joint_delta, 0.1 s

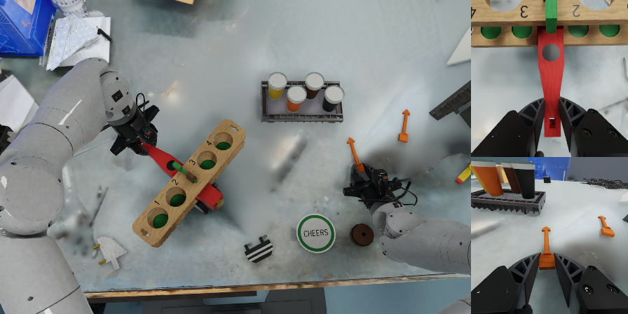R joints 20 -25 -83 -107 98 -34 -23, 434 -354 12, 83 7 -55, 9 -100 0, 23. L joints -21 -67 59 -60 -48 -30 -65, 489 209 105, -17 -19 -97, -76 65 0, 24. Camera 120 6 1026, 34 -2 -94, -5 -100 0

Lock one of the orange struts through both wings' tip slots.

R513503493493498506498477 L500500500500500500500476
